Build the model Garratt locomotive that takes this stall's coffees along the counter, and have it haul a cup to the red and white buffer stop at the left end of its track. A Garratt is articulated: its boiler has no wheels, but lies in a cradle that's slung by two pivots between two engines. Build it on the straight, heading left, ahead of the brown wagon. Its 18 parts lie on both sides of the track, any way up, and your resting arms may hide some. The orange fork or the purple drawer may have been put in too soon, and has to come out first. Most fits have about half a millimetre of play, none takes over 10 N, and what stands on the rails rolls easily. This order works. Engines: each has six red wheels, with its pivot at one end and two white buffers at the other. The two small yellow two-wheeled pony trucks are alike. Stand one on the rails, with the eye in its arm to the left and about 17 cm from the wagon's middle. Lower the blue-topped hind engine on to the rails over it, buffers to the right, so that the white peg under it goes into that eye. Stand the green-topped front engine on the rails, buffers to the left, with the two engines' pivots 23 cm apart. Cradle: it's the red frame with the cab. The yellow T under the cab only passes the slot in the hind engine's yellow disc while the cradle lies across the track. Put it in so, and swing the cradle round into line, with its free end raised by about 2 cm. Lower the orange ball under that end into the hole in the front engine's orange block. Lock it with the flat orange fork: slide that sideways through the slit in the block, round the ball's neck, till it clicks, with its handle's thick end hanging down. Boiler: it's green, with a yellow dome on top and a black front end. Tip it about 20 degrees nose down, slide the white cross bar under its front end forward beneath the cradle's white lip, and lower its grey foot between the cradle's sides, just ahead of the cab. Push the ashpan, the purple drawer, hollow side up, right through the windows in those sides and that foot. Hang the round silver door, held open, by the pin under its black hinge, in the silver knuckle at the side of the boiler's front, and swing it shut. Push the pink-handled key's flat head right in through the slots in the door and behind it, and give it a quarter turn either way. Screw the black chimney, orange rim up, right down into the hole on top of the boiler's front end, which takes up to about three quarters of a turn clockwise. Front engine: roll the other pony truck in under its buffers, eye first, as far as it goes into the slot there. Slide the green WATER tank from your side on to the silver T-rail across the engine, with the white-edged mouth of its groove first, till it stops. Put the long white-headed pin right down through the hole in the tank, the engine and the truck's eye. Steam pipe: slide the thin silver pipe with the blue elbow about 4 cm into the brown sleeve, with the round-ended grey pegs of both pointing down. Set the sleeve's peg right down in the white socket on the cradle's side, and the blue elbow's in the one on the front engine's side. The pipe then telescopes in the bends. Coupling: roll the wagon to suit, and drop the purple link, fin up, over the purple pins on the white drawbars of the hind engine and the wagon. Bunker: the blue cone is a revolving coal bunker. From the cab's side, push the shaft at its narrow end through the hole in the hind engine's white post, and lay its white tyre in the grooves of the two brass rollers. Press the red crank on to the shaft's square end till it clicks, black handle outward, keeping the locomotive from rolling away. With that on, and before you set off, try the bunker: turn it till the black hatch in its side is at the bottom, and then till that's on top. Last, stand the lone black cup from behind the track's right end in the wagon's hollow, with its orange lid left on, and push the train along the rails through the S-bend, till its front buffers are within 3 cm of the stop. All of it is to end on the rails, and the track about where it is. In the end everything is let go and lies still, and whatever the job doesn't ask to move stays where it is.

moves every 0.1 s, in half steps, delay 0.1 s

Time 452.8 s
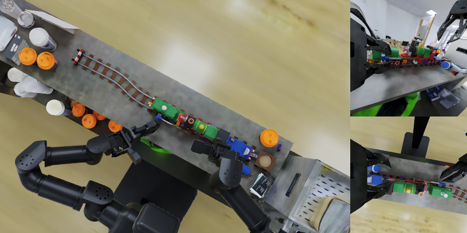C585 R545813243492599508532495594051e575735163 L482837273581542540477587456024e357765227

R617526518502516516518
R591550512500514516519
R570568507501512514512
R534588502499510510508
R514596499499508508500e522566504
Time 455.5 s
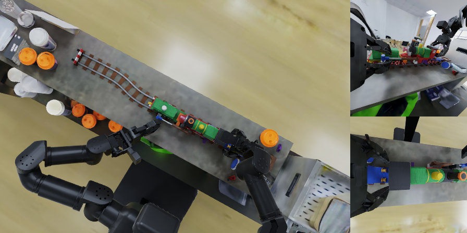C585 R564844250477597512546500589080e584758162 L482837273581542540477587456024e357765227

R488542501498504502500
R488542501
R494526501498502500460
R498512500498502500460
R500502500500500500460
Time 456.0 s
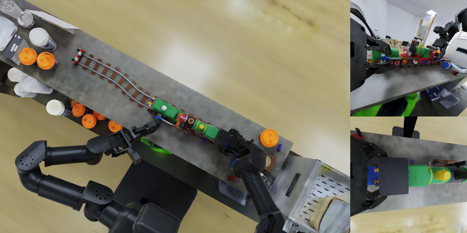C585 R561851251477597512548500588070e584761164 L482837273581542540477587456024e357765227

R500502498500500500460
R500502498500500500460
R500502498500500500460
R492502503
R481502508
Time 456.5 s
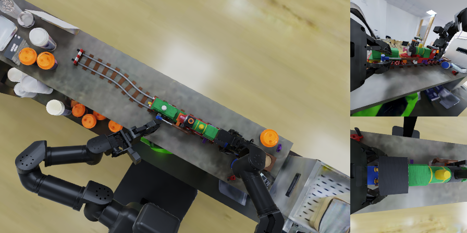C585 R561851252477597513548500588064e583761165 L482837273581542540477587456024e357765227

R470502513
R470502515
R481502508498500502514
R492502501
hold
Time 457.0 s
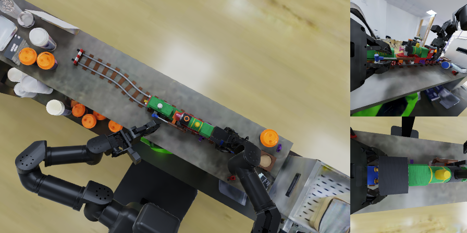C585 R556851254477597512548500588067e582761168 L482837273581542540477587456024e357765227

R500502498500500500496
R500502498500500500492
R502502498500500500492
hold
hold
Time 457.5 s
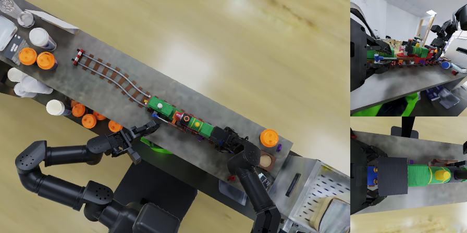C585 R556851254477597512548500588068e582762168 L482837273581542540477587456024e357765227

hold
hold
R502502500500500500514
R502502500500500500514
R502502500500500500512
R500500500500500500506
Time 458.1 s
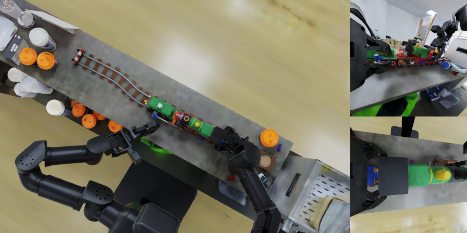C585 R556851254477597512548500588078e582762168 L482837273581542540477587456024e357765227

hold
hold
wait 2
R509470495
R515438492
R514450498e506488485
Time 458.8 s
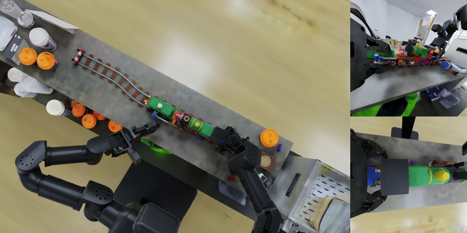C585 R557848253477597511547501588081e582761168 L482837273581542540477587456024e357765227

R506478503e505502494
R496502498
hold
hold
hold
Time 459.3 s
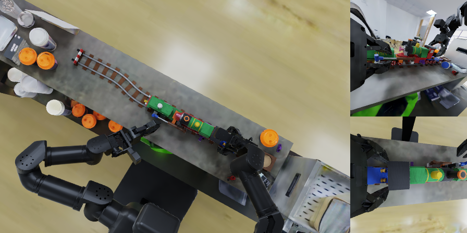C585 R558844253477597512548500588081e583759165 L482837273581542540477587456024e357765227

R510482497500494498500
R521466494500488496500
R537444492501482492500
R547432491501478490500
R562418488503468486500
R574412484502462484500
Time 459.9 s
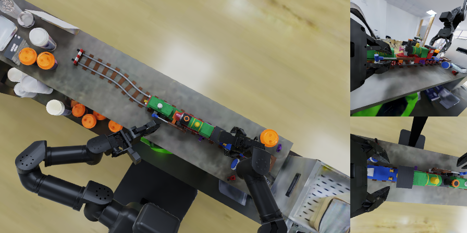C585 R564833251480598508532498595081e584754162 L482837273581542540477587456024e357765227

R586426481502456480487
R590444481504450478487e511504477
R589468477502448480476e512516483
R585484479502448482482
R583496479502448480476
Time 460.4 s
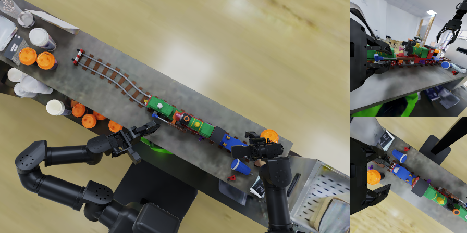C585 R585818245495600505485495599064e585752157 L482837273581542540477587456024e357765227

R583498479502448480483
R583502479500448480476
R583506479500448480483
R580518482502446480477
R582528483502448480483
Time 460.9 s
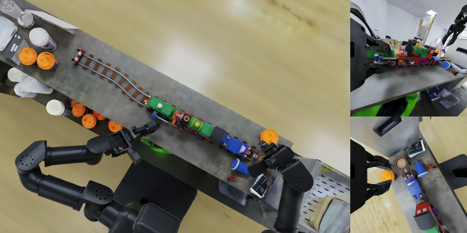C585 R606819240511599508439501579033e585755159 L482837273581542540477587456024e357765227

R579550480500452482487
R572564484500454484494
R554572488501464490500
R543574493501468492500
R537572496500476496500
